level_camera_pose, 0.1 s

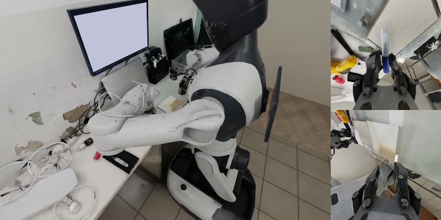R 120 666 783, -39 71 -59, 46 70 54, 37. L -100 694 548, 0 99 13, 100 0 1, 17. Camera 747, 1 74 68, 100 -1 0
R530667446461571441546570554037 L475674387500599513600500501017

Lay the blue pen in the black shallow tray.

R530667446461571441546570554038 L470672380497599513599500517000
